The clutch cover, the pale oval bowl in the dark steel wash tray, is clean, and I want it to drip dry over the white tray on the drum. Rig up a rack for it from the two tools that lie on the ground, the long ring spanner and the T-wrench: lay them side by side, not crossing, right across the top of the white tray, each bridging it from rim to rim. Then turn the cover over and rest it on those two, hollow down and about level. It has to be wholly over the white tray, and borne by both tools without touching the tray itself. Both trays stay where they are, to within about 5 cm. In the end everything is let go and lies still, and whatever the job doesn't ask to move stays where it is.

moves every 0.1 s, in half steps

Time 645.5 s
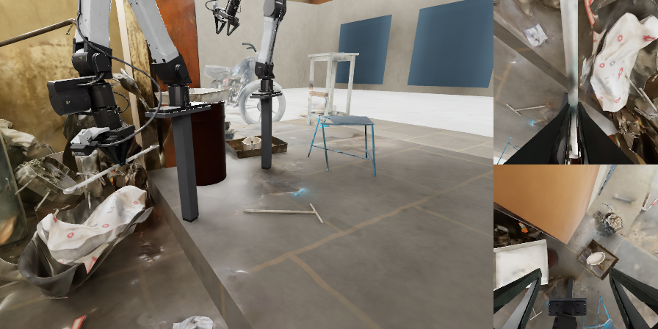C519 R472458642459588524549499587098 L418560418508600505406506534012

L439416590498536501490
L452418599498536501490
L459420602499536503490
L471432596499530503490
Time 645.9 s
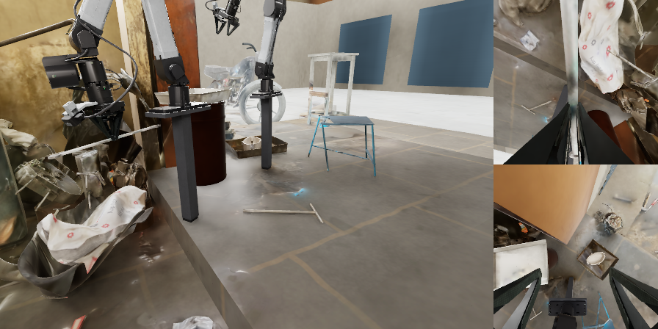C519 R472458642459588524549499587098 L409546433510599503417507556012

L482444587500524504490
L491452582501520502490
L498466559501512502490
L498468561502514504490
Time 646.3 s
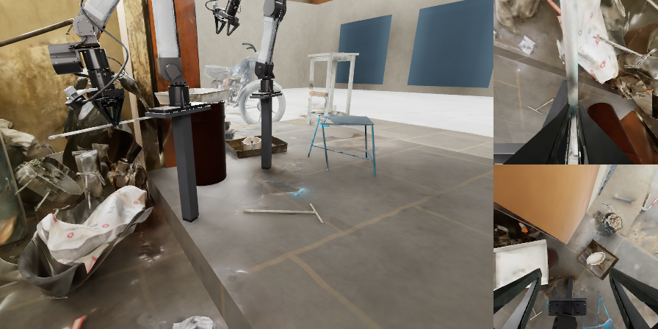C519 R472458642459588524549499587098 L406540445511599501426507566012

L503462570504516503490
L503456583504522503490
L500466560502514504490
L502466559503512505490
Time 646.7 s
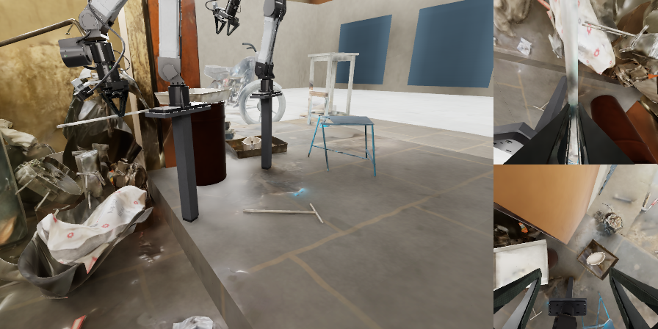C519 R472458642459588524549499587098 L407535455512599501435507575012

L504462567503514505490
L503454579503520505490
L498462559504512507490
L496462560504510509490
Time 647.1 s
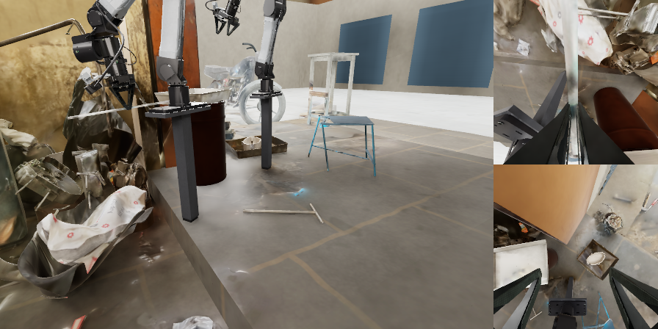C519 R472458642459588524549499587098 L409531465513599499444508582012

L500458569504514509490
L505452582504520509490
L499460563504512509490
L506462562506510508490
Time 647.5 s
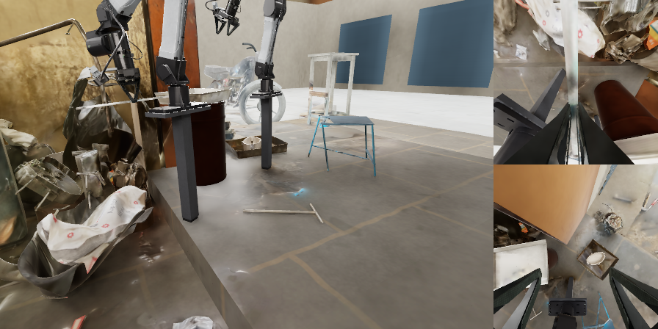C519 R472458642459588524549499587098 L410526476512599498454507589012

L514460569505514506490
L518454582505518506490
L508462563506510508490
L513464563507510505490
